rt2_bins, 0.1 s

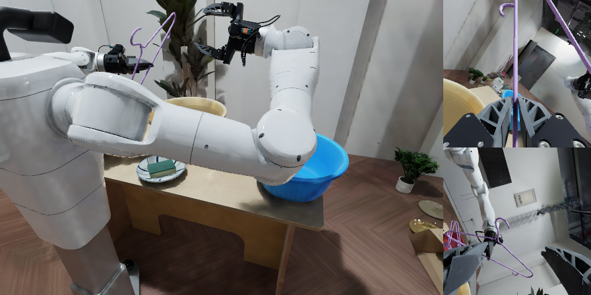R 378 -187 569, -3 99 14, 35 -12 93, 79. L 515 118 421, 44 -90 -3, -70 -36 61, 5. Camera -286 -516 637, 79 33 -51, 38 -92 0

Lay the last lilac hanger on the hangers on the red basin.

0 128 126 128 128 128 128 0 127 138 122 133 133 136 255
